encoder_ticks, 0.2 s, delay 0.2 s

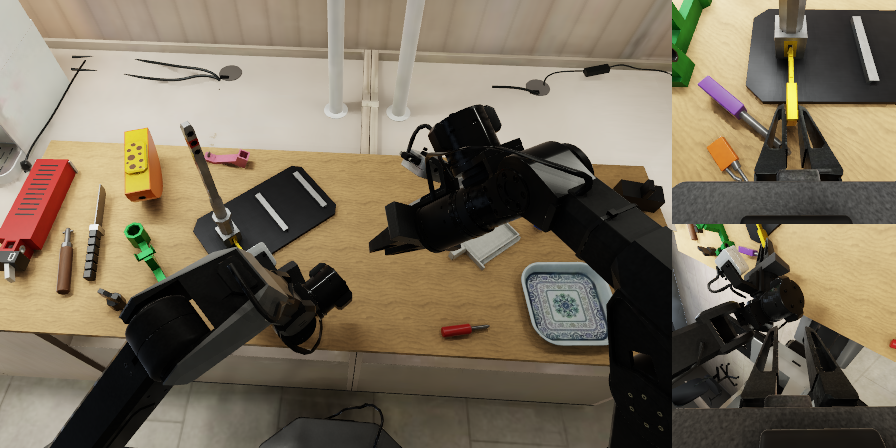R joints 29 124 -109 56 31 22, 335 -48 249, 6 60 -80, 23 -79 -57, 22. L joints -45 143 -71 12 58 -82, 377 160 58, 65 57 -50, 66 -75 0, 10. Camera 40 -6 774, 53 4 -85, 7 -100 0
2373,3456,808,2681,2398,2295,22,1538,3674,1243,2184,2703,1110,10

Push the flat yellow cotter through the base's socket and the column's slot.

2373,3456,808,2681,2398,2295,23,1550,3671,1253,2158,2699,1132,0
